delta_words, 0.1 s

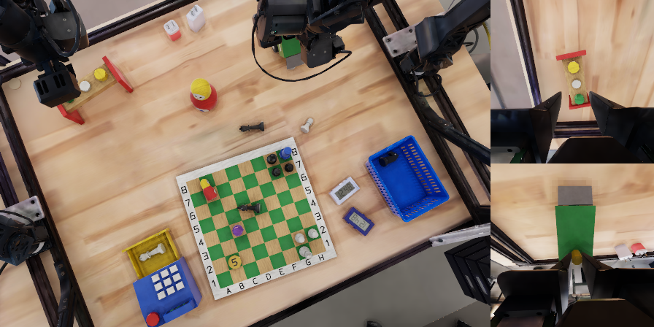R 95 589 360, -17 87 47, -95 -1 -32, 14. L -336 565 242, 0 100 -1, 40 -1 -91, 43. Camera 704, 0 99 11, 100 0 0

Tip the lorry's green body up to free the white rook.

R left 7 down 2 away 20 tipnear 9 tipright 3 close 14 L right 0 open 1
